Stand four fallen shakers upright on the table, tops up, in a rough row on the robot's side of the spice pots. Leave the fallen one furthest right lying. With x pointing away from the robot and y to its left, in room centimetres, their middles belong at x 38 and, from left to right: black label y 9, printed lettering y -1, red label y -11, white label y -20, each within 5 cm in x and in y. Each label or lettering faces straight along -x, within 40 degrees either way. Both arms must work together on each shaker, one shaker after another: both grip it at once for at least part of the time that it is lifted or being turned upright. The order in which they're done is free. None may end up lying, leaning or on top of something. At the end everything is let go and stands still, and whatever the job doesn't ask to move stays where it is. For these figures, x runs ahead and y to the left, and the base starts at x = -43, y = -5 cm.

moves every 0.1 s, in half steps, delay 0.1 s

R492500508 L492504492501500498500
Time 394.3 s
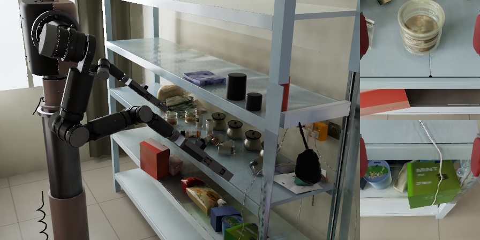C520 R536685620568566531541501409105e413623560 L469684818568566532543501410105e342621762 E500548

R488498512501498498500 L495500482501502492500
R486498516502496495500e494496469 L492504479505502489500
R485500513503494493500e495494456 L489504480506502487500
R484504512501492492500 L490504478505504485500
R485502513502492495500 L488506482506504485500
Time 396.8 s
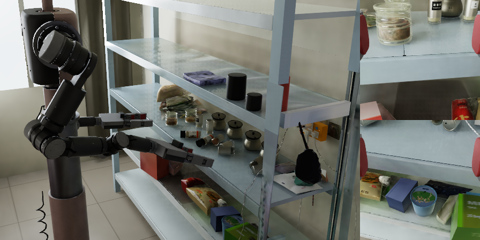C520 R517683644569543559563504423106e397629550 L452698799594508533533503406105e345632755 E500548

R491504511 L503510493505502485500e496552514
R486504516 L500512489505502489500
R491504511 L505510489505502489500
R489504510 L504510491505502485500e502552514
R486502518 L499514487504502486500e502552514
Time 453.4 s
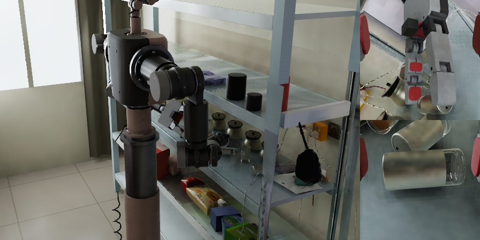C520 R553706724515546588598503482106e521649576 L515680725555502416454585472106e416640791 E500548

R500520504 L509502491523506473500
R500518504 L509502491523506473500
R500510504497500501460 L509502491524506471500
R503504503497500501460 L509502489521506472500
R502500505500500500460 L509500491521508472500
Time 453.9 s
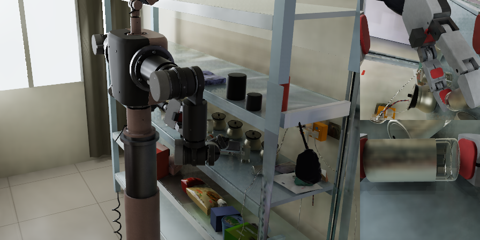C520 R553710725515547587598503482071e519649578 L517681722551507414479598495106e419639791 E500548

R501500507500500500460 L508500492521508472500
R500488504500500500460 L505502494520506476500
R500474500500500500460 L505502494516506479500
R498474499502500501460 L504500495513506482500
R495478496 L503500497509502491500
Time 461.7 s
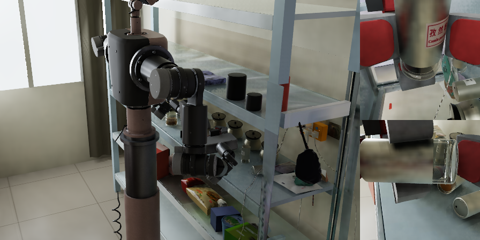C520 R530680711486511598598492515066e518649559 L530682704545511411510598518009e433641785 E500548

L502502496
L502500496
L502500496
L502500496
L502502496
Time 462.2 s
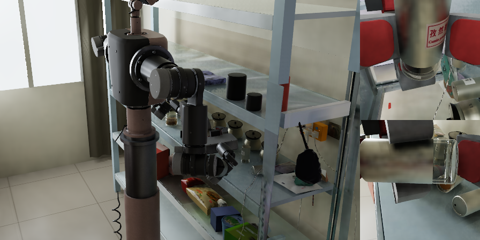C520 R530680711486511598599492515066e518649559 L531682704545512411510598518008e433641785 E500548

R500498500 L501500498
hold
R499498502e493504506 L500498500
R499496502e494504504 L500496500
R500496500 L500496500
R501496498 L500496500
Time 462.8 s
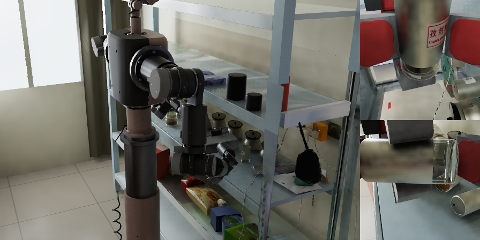C520 R531680711486511598599492515066e518650559 L532682704545512412510598519008e433641785 E500548

R500496500
R500498500 L501498498
hold
hold
hold
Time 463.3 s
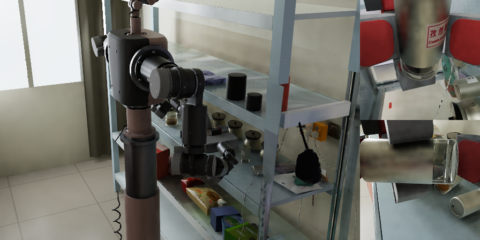C520 R531679711487511598599492514066e518650559 L532681704545512412510598519008e433641785 E500548

hold
R500498500500500500540
R500500500500500500540
R500500500500500500540
R500500500500500500513
R500498489500500500514
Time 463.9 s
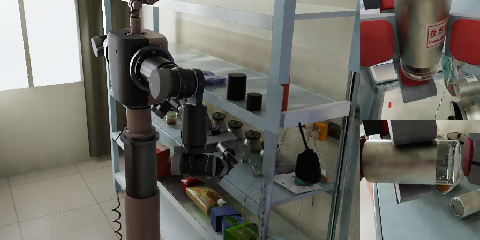C520 R531679711486511598599492515099e518649558 L532681704545512412510598519008e433641785 E500548

R503498479
R502500477
R502498477
R502498477
R502500477
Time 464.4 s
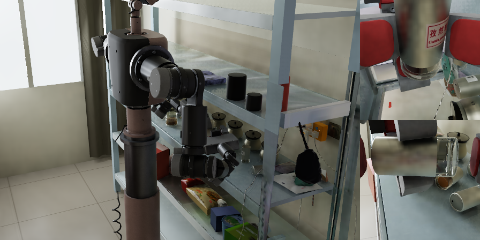C520 R531679706486511598599492515106e517649554 L532681704545512412510598519008e433641785 E500548

R502500475
R502498475
R502498477 L505510502499498506499
R502500477498500499500 L514518504497496512499
R502500477 L515520500494492519499
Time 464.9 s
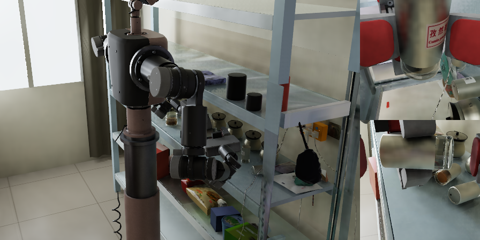C520 R531678700486511598599492515106e517647548 L532682704546513412507598518008e433641785 E500548

R502498477 L517520501490488528499
R503500484 L514518502487488529499
R501502492 L513520501487488529499
R501500494 L514520502487486529499
R501500494 L514522502487486529499
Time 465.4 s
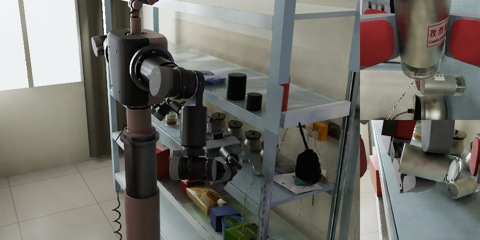C520 R532678695486512598599491515106e516646545 L537687705552516416479598506008e431642784 E500548

R501500494 L514520502487486529499
R501500494 L514518502487486529499
R501500494 L514518502485486528499
R502500495 L516518503486486527499
R502500496 L519518502486484527499
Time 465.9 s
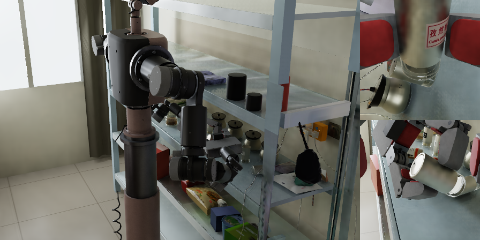C520 R532678694486512598599492515106e516646543 L542693706558521421453587489008e428644783 E500548

R500500496 L518518504485484528499
R495494487498502505500 L518516504483484528499
R491490481498502510500 L520512504484484526499
R487490479498504519500 L519512506483484528499
R487490479497508527500 L520510504481484527499
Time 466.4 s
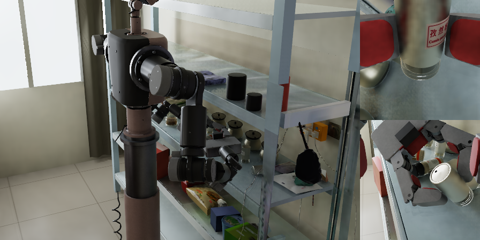C520 R531676691487512598599498513106e515644539 L547697707564526428435568467008e427644782 E500548

R487490479498508530500 L522510505482484525499
R487490479498508530500 L524508506482482525499
R489490480499508528500 L523506508482482525499
R488490482499508528500 L521504507482484525499
R490492483498508530500 L523502508480482524499
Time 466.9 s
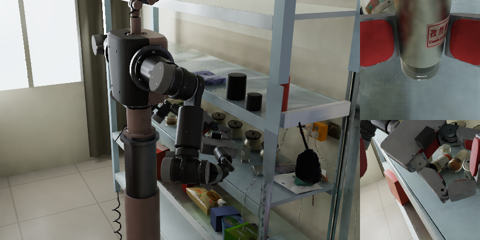C520 R528673685491511599596526506106e510642532 L553700709569531434428542445008e427645782 E500548

R491492485500508530500 L523500508481482522499
R492494488500508530500 L523500508481482522499
R492494488498508530500 L523498508480480524499
R492494488499508528500 L525498509479480521499
R492494488500508529500 L523500508480482520499
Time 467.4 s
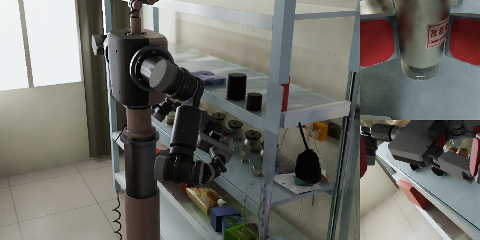C520 R526670681496511599585552498106e505640528 L560700712573535441434514426008e429644783 E500548

R493496490500508530500 L523502508486488516499
R495496491500508529500 L524502506491492509499
R495496491502508529500 L525504509496496505499
R494498493501506531500 L524508506
R496498494500506529500 L522512505
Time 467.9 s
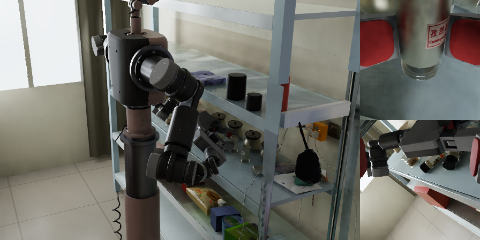C520 R525669679501510600566575492106e500638525 L566702714574537444440500420008e433643783 E500548

R496496494500508529500 L518518504
R495498496502508529500 L514520502
R497498497502508529500 L512520499
R498498495502508529500 L508518497
R498498495502508529500 L505518498
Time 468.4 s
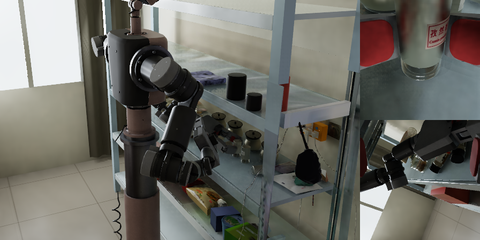C520 R524669677505509599542590489106e496637523 L569707714574538444440500420008e438643778 E500548

R497498497502506529500 L503510499
R497496497504506530500
R498498495502508529500 L500500500500500500540
R496500494502508529500 L500500500500500500540
R495498496505508528500 L500502500500500500540
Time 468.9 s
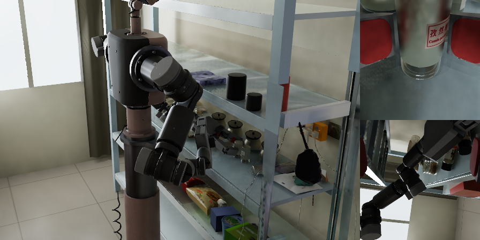C520 R524668676509509599514599490106e492636522 L570707713574537444439500420030e439643777 E500548

R497498497505506528500 L500500500500500500530
R498498495504504521500 L497500503500500500518
R500496496501504512500 L495502502
R499498497499502506500 L492492508499500497500
L489480510
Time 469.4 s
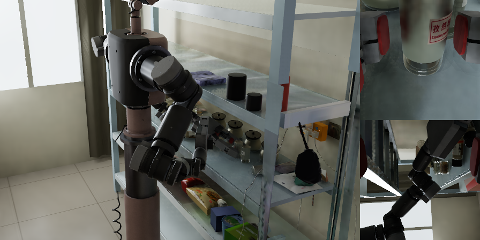C520 R523667675513508599494600492106e488636521 L570707714574537444440500420071e439643777 E500548

L486480511497500497500
L484480511
L486482511499498497500
L490484507497500497500
L488484508
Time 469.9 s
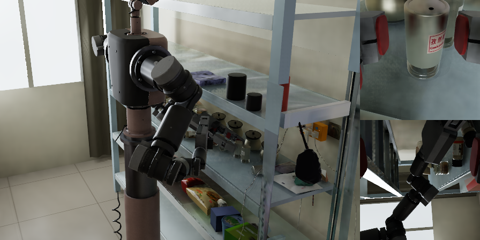C520 R523667675513508599494600492106e488635521 L566701717575533443440500420072e433644781 E500548

Re489504506 L486482511499500497500
Re489504506 L487480510498500495500
L487480510
L486480511497500497500
L488484508
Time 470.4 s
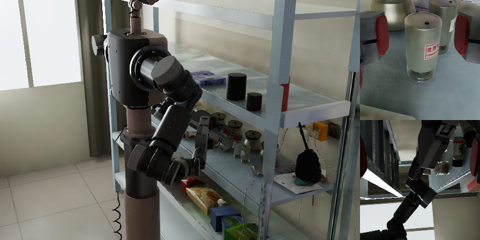C520 R523667675513508599493599492106e487636522 L563695719576529442440500420072e428644783 E500548

L490486509499500497536
L487480510497500497536
L486480511497500497510
L486480511497500497500
L486480511
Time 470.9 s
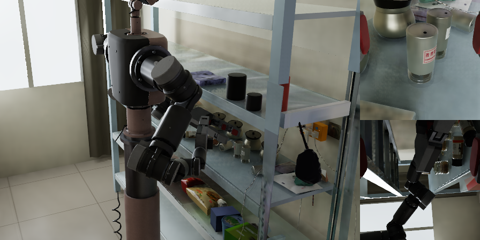C520 R523667675513509599493599492106e487636522 L560691722577526442440500420106e424643785 E500548

L490484509499500497500
L497492492
L503498479500498500500
L504498476503496503500
L504498476503494503500
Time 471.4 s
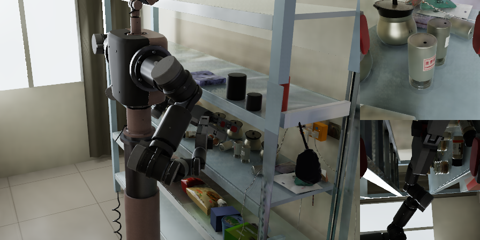C520 R523667675513509599493599492106e486636522 L559687722579524443441500419106e421644785 E500548

Re490504507 L504496476503494503500
Re489504506 L503498479505494504500
L503498479503494503500
L502498481503494503500
L501500483503496503500
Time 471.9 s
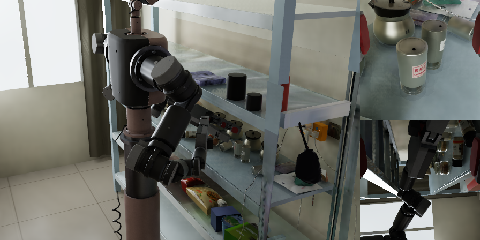C520 R523667675513508599493599492106e485636522 L560687716581529449446501416106e419645783 E500548

L501498487501496503500
L502498490503496503500
L501500487503496503500
L500500489503496503500
L500498489503494503500
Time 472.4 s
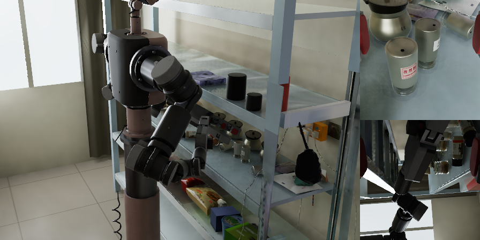C520 R523667675513509599493599492106e485636522 L560687713582534453450501413106e420645783 E500548

L500498489503494503500
L500498491503496503500
L500498491503496503500
L501498492503494503500
L501500492503494503500
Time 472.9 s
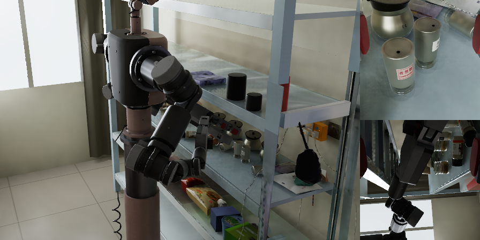C520 R523667675513509599493599492106e485636523 L560687711583538459455502411106e422646782 E500548

L500500491500496504500
L501498492501496503500
Re490504507 L502498495503496503500e499514473
Re490504507 L501498494501496503500e496516470
L499500493498494504500
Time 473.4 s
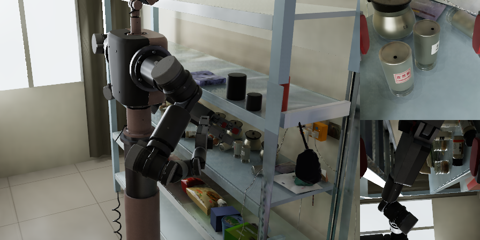C520 R523667675513508599493599492106e484636523 L561686709583541463459503409106e424647779 E500548

L500500496
L501498494501498503500
L501500494503496503500e495516463
L502498495e488520453
L501498494499496502500
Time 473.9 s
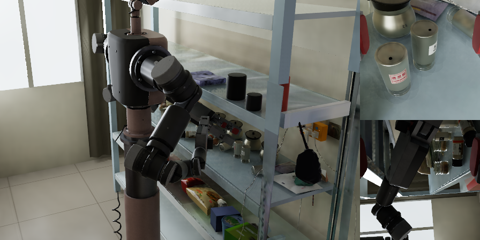C520 R523667675513509599493599492106e484636523 L561686707584544467461504408106e424649773 E500548

hold
hold
Le497504488
Le497504488
hold
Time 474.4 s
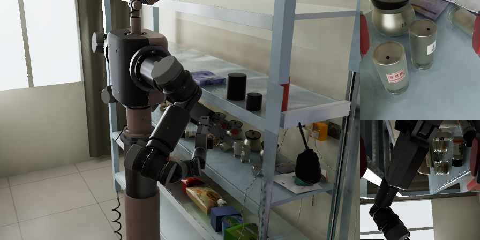C520 R523667675513509599493599492106e484636523 L561686707584545468463503407106e423651769 E500548

hold
hold
hold
B500505500
B500510500
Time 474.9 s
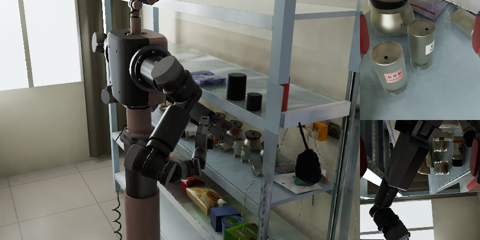C520 R523667675513509599493599492106e483636523 L561686707584545468463503407106e423651769 E500548

B500514500
B500517500
B501518500
B501518500
B501519500
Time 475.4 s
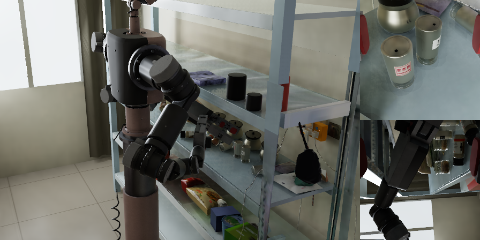C520 R521667679513509599493599492106e482636527 L559686711584545468463503407106e421651772 E500548

B501519500
B501519500
B501518500
B501518500
B501518500
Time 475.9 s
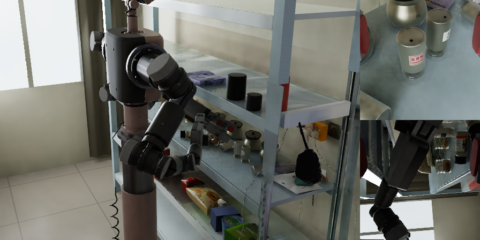C520 R519667685513509599493599492106e479636533 L557686716584545468463503407106e419651778 E500548

B501518500
B501518500
B501518500
B501518500
B501518500
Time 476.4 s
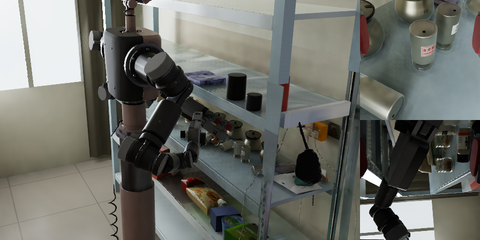C520 R516667690513509599493599492106e477636538 L554686722584545468463503407106e416651783 E500548

B501519500
B501519500
B501519500
B501518500
B501518500
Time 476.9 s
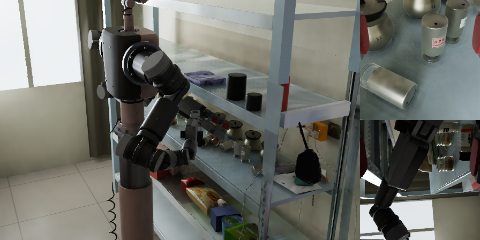C520 R514667696513509599493599492106e474636544 L552686727584545468463503407106e414651789 E500548

B502518500
B502518500
B502518500
B501518500
B501518500
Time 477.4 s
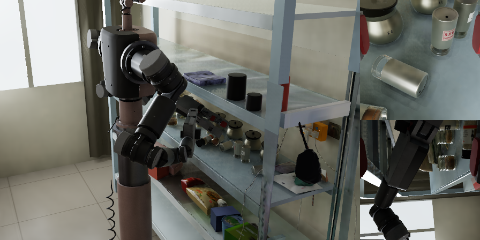C520 R512667701513509599493599492106e472636549 L550686733584545468463503407106e412651795 E500548

B501519500
B501519500
B501519500
B501518500
B501518500
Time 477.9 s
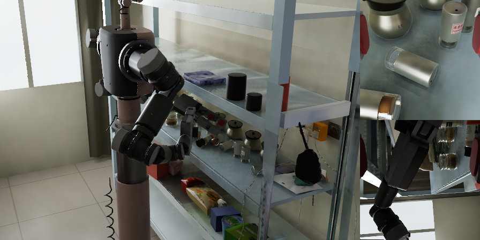C520 R509667707513509599493599492106e470636555 L547686738584545468463503407106e409651800 E500548

B501518500
B501518500
B501518500
B501518500
B501518500
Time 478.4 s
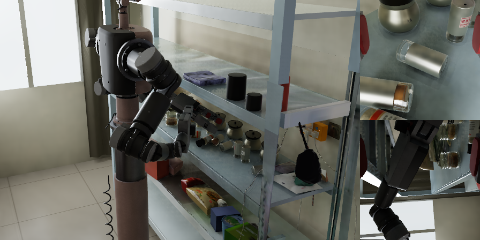C520 R507667712513509599493599492106e467636560 L545686744584545468463503407106e407651806 E500548

B501518500
B501518500
B502519500
B502519500
B502519500
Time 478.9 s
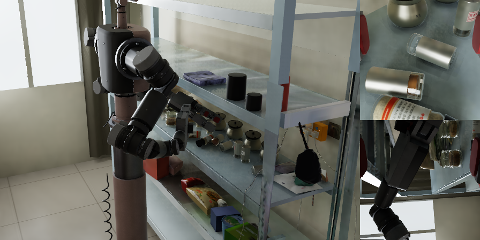C520 R504667718513509599493599492106e465636566 L543686749584545468463503407106e404651811 E500548

B501518500
B501518500
B501518500
B501518500
B501514500
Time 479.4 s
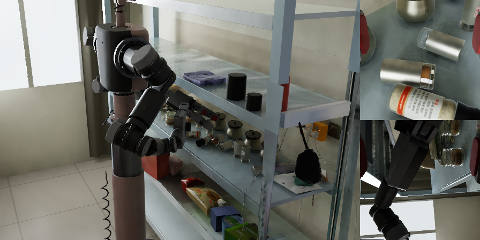C520 R502667723513509599493599492106e463636571 L540686755584545468463503407106e402651817 E500548

B501509500
hold
hold
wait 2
R500500504502502505500 L502512501499498502500
R502498510501502512500 L506524501
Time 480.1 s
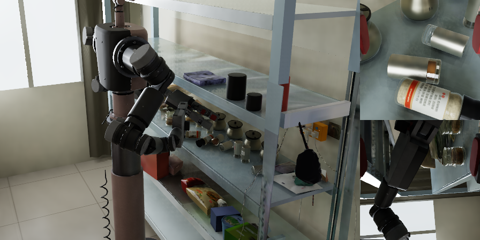C520 R501667726513508599493599492106e461636574 L539686757584545468463503407106e401651819 E500548

R502500510504504521500 L506528501
R503498508507508529500 L505526502501498503500e489510465
R501498507505510533500 L505526502e489510460
R500498509505508533500 L507524499
R502498510507508534500 L506526501
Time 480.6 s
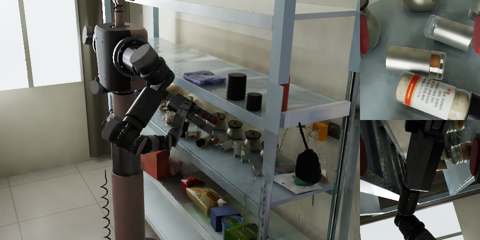C520 R502667728517508598468595498106e458637576 L541693758583546469464503407106e400653812 E500548

R502496510507508534500 L506526501500498500500
R502498510507508534500 L508526501
R503498508508508532500 L508526501499498502500
R503496508510508533500 L509526500
R502498510510508533500 L510526498e501502472
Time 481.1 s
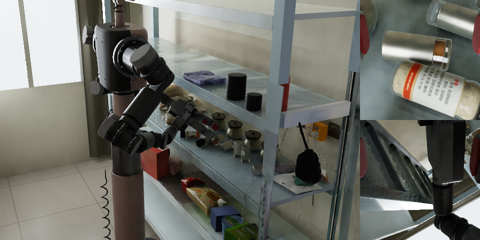C520 R502666731522507597439579508106e453638579 L543700757583547470465502406106e400653808 E500548

R500500509508508532500e470502517 L510526498e501502472
R500498509508508532500e470500517 L510524498
R503498508510508533500 L515518496
R503498508510508533500 L520514494
R503500508509508530500 L523506493500500500460
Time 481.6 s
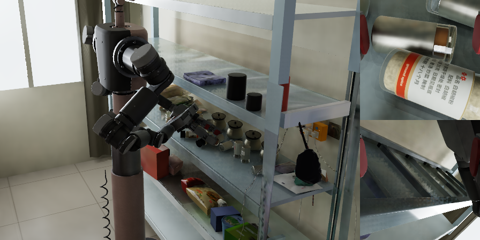C520 R503666733527507596419555519106e448639583 L546707756583547470465501406106e402654802 E500548

R503498508510508531500 L526500492500500500460
R501498507506506520500 L523494493500500500460
R501500507504504511500 L518486495500500500460
R502500505 L508478497500500500460
R500502504 L501474498500500500460
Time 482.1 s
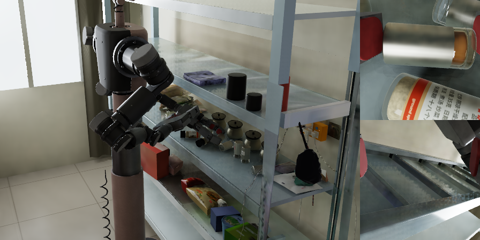C520 R503666735531507595411537526106e443639587 L551706756583548471466502406068e407653801 E500548

L498472499
R501498503 L497480501
R501500503 L494482499496498498490
R501500503 L489478500494496499490
R501500503 L491482500
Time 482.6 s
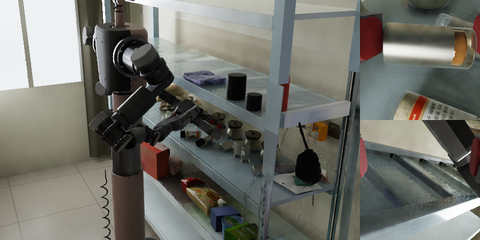C520 R504665736531506595411536527106e443640588 L551699756584546471467501406068e406653803 E500548

R500500504 L490482498486494498490
R502500505 L486478498473488497490
L488490501483492499490
R501500503 L488490501481492498490
R500500504 L483484499471490496490
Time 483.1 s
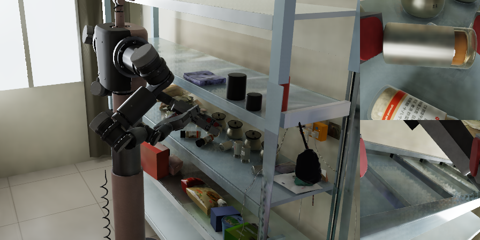C520 R504665737531506595411536527106e443640589 L547694754586540470473486405068e399654799 E500548

L488492501481494498490
R501500503 L486496502482494501490
R502500505 L482484501470490498490
L487492501481492498490
R501500503 L486494502480494500490
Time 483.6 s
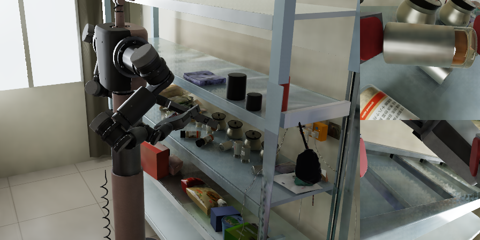C520 R504665738531506595411536527106e443641589 L544690754590531468479466408068e391654794 E500548

R500502504 L482486501470492498490
R501500503 L487494501483494499490
L487494501480496500490
L481486498470494498490
L487492499481496498490
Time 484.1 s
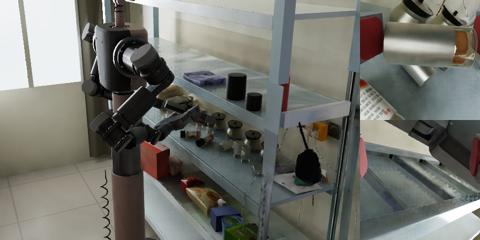C520 R504666738531506595411536527106e443641590 L540686754592522467483447417068e386653792 E500548

L485494500478496499490
L480486500470496498490
L487494501481498498490
L485494500481496498490
L480486500470496498490
